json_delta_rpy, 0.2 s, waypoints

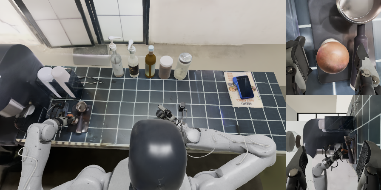R 413 -48 147, 68 73 0, 1 -1 -100, 76. L 363 504 80, 62 -11 -78, -9 -99 7, 67. Camera 16 22 1070, 46 3 -89, 5 -100 -1

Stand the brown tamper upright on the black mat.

{"right": {"rotation": {"roll": 0.1, "pitch": 0.0, "yaw": 0.0}}, "left": {"position": {"x": -0.6, "y": 0.0, "z": 0.0}, "grip": 0.56}}
